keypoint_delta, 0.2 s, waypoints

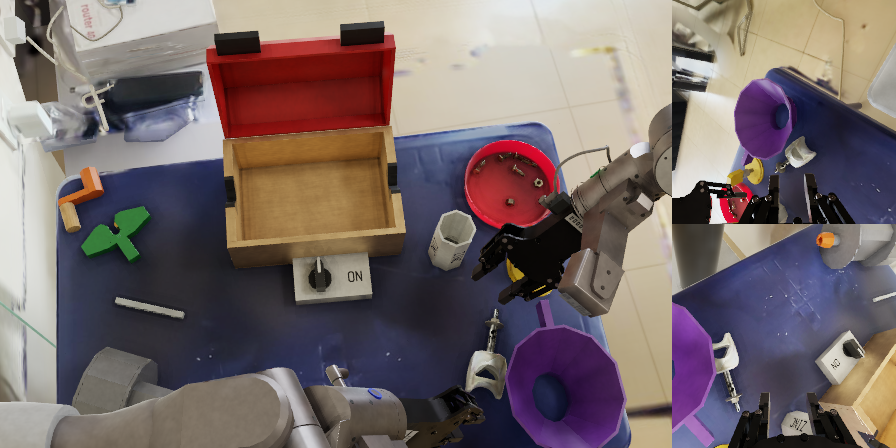R 183 851 258, -58 76 -29, -76 -37 54, 35. L 128 796 93, 63 77 9, -64 58 -50, 23. Camera 988, 0 93 36, 100 0 0

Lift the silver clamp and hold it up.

R485506503535513497517516488 L500500500497503498503497502
